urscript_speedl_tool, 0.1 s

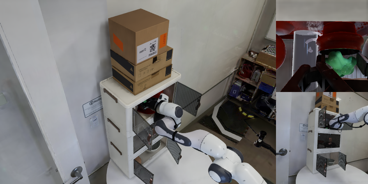R 38 1055 1152, -61 36 71, -76 0 -65, 58. Camera 1664, 0 64 77, 100 0 0

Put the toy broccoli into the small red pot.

speedl(in_tool([-0.011, 0.001, -0.005, 0.02, -0.05, -0.02]), a=5)
rq_move(203)
